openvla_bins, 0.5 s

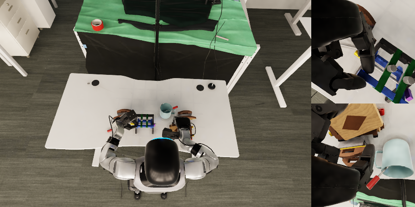R 125 151 1121, -13 42 90, -22 -89 39, 70, tips -1 40 133, -4 124 128, -44 44 62. L -122 135 1109, 63 57 52, 2 67 -75, 12, tips 18 -71 128, 17 -87 130, -33 -36 59. Camera 1129, 2 -50 -87

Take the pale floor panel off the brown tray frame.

139 133 135 118 137 120 195 128 128 128 128 128 128 128 128 128 128 128 128 128 128 128 0 128 128 128 128 128 128 128 128 128
